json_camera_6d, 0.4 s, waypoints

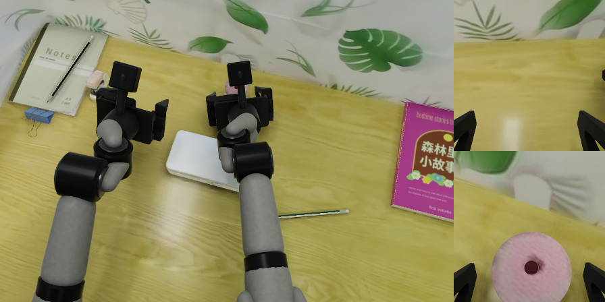R 19 -120 870, -12 -57 81, 99 -14 5, 84. L -156 -99 786, 25 -55 80, 95 28 -10, 79. Camera 804, 0 -35 -94
{"right": {"position": [0.019, -0.120, 0.870], "rotation": [-0.084, -0.812, -0.577, 0.989, -0.137, 0.049], "gripper": 0.084}, "left": {"position": [-0.156, -0.099, 0.786], "rotation": [0.170, -0.789, -0.590, 0.954, 0.282, -0.102], "gripper": 0.079}}

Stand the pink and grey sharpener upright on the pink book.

{"right": {"position": [0.020, -0.122, 0.869], "rotation": [-0.085, -0.810, -0.580, 0.989, -0.138, 0.047], "gripper": 0.079}, "left": {"position": [-0.156, -0.099, 0.786], "rotation": [0.170, -0.789, -0.590, 0.954, 0.282, -0.102], "gripper": 0.080}}
